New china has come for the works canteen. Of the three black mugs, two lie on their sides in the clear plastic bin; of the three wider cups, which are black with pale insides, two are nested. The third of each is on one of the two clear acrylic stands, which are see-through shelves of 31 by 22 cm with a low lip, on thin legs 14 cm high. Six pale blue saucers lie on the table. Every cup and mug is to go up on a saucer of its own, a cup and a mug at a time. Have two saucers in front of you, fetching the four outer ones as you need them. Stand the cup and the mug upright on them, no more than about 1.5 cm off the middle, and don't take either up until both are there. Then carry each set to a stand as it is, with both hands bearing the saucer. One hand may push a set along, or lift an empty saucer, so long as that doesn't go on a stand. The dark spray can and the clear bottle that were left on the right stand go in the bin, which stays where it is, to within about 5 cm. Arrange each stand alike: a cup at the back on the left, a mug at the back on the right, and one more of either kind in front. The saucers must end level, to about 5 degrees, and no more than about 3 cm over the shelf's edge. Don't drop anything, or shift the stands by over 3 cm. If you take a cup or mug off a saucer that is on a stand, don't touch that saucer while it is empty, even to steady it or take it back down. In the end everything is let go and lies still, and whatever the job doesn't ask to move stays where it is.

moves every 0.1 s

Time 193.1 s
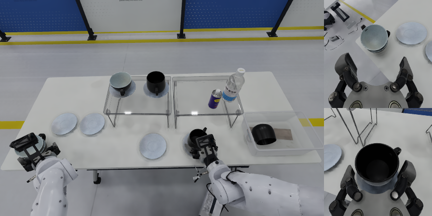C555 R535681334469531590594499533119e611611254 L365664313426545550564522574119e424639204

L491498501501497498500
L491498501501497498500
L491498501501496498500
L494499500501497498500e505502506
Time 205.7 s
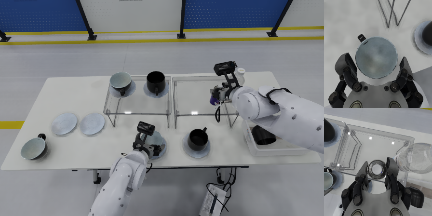C555 R553635370479561577596499526046e617583263 L483680332524564573595501468119e435642214

hold
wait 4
R507496493500502500490 L497491491
R513492486500503500490 L493481482
R514491484500503500490 L490475478501501500500
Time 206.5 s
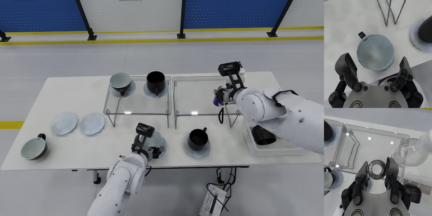C555 R557633366482560578597499523046e620582261 L482675327524564573595501468119e433641210

R512493486500502500490 L489474477502502501500
R512494487500502500490 L489474476502503502500
R517494485500504500490 L490483483505507505492
R520494483499504501490 L490492491507512509492
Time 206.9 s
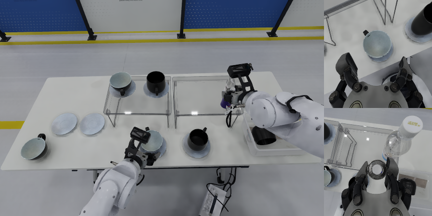C555 R564630361486560579598499519046e625580255 L479667319527562574591508460114e426639204

R523496485499504501490 L490502496507513511488
R525497487500505500490 L492505500508513511492
R525500489500505500490 L494508499508514511489
R525502490500504501490 L493508499508514511492
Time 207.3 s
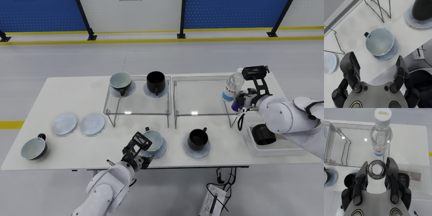C555 R575629356491560580599499512046e630579248 L476669318532558575579528445100e415635204

R527505492499504501490 L492508500508513511489
R528507494499504500490 L493508500507513511492
R528508496499504500490 L493507501507514511489
R529509497499505500490 L493507501508514511492
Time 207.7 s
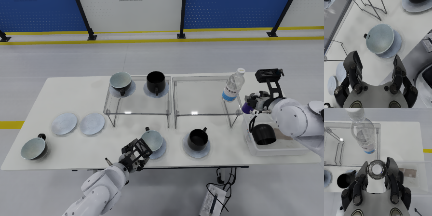C555 R586630355496560580600499506046e633579242 L473671319538555574561546435086e407631206

R529510498499505500490e504506488 L493507501508513511489
R529511498499504501490e504506489 L494508500508513511492
R530511499500504501490 L493507501508514511489
R530510499500505500490 L492508500507514511492
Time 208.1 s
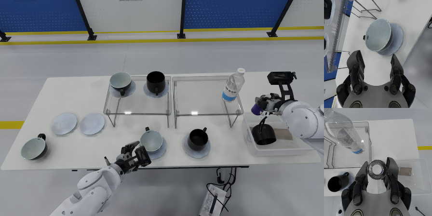C555 R597633355500560580600500500046e634580238 L470674319544553573539562431073e400626209

R529511498499505500490 L492507501508513511489
R529510498499505500490 L493507501508513511492
R531511498499505500490 L493508501507514511489
R530511498499504501490 L493507501507514511492
